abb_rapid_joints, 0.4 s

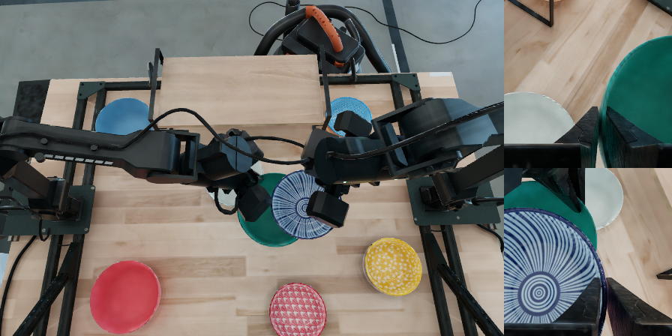R joints 10 92 99 -77 17 28, -6 -117 273, 22 40 -89, 92 -38 5, 4. L joints -2 100 81 -30 -9 -32, 12 -12 188, 13 -63 -77, -85 -47 24, 4. Camera -199 -1 829, 35 0 -94, -3 -100 -1
T_ROB_R: MoveAbsJ [9.6,91.7,99.4,-76.7,16.6,27.6], vmax, fine, tool0;
T_ROB_R: g_MoveTo 4.3;
T_ROB_L: MoveAbsJ [-1.9,100.5,80.8,-30.1,-8.9,-32.2], vmax, fine, tool0;
T_ROB_L: g_MoveTo 3.8;

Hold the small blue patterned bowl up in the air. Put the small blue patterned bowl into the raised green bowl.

T_ROB_R: MoveAbsJ [12.1,98.9,97.0,-69.5,24.7,35.2], vmax, fine, tool0;
T_ROB_R: g_MoveTo 0.0;
T_ROB_L: g_MoveTo 0.0;
